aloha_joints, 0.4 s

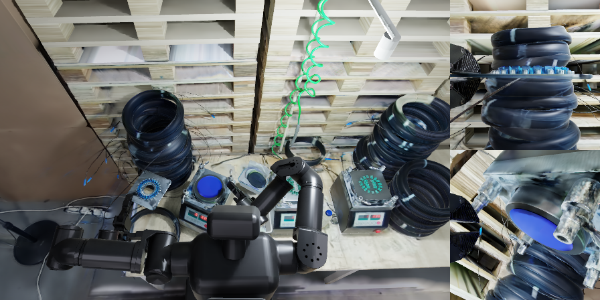R joints -98 -15 131 -138 -57 89 -63, 420 -6 329, 82 44 -36, 4 59 80, 11. L joints 11 101 -58 -113 1 13 75, 357 480 325, 100 -8 0, 0 0 -100, 4. Camera -197 29 1518, 57 -1 -82, -1 -100 0
[0.190, 1.758, -1.016, -1.972, 0.019, 0.223, 1.302, 0.04, -1.716, -0.254, 2.287, -2.409, -1.000, 1.559, -1.102, 0.10]

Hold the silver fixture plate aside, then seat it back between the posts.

[0.190, 1.758, -1.016, -1.972, 0.019, 0.223, 1.302, 0.00, -1.749, -0.299, 2.282, -2.456, -1.178, 1.541, -1.292, 0.24]
